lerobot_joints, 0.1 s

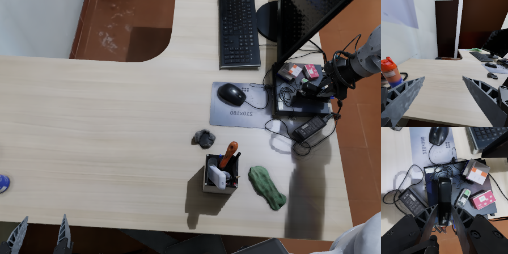R joints -11 -23 -27 -44 44 -6 63, 393 -529 92, 15 26 -95, 85 -53 -1, 26. L joints 160 -74 -123 -129 -32 -9 -29, 251 302 201, 93 -25 -25, -26 -97 0, 83. Camera 104 10 836, 38 -13 -92, -32 -95 0
{"right_j1.pos": -11.1, "right_j2.pos": -22.9, "right_j3.pos": -27.5, "right_j4.pos": -43.9, "right_j5.pos": 43.6, "right_j6.pos": -5.5, "right_j7.pos": 63.0, "right_grip.pos": 31, "left_j1.pos": 160.2, "left_j2.pos": -74.3, "left_j3.pos": -123.4, "left_j4.pos": -128.9, "left_j5.pos": -32.2, "left_j6.pos": -8.8, "left_j7.pos": -28.8, "left_grip.pos": 100}

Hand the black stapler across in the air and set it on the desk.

{"right_j1.pos": -4.7, "right_j2.pos": -18.6, "right_j3.pos": -27.1, "right_j4.pos": -48.1, "right_j5.pos": 39.8, "right_j6.pos": -3.0, "right_j7.pos": 66.5, "right_grip.pos": 0, "left_j1.pos": 160.2, "left_j2.pos": -74.3, "left_j3.pos": -123.4, "left_j4.pos": -128.9, "left_j5.pos": -32.2, "left_j6.pos": -8.8, "left_j7.pos": -28.8, "left_grip.pos": 100}
